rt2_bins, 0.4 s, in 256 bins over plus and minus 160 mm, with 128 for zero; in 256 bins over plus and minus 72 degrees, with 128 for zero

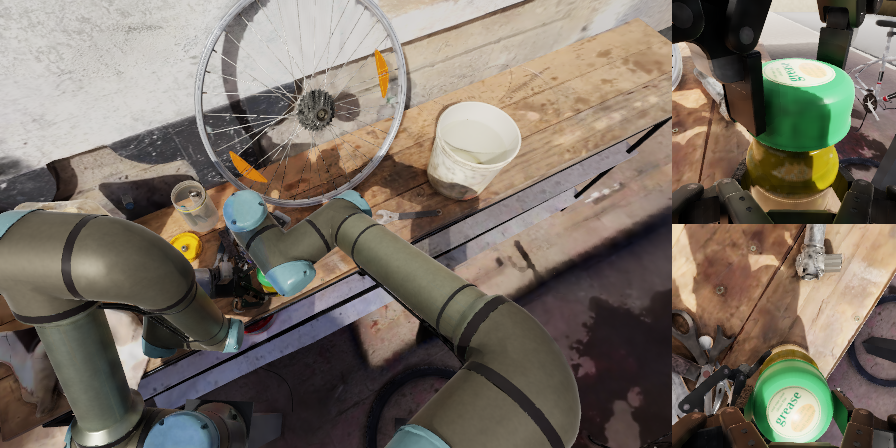R 373 202 113, 0 -1 -100, -49 -87 1, 70. L 371 207 34, 24 -83 -51, -96 -28 0, 73. Camera 72 40 991, 45 0 -90, 4 -100 1

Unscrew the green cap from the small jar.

0 139 121 161 148 128 144 169 125 141 137 129 129 128 0
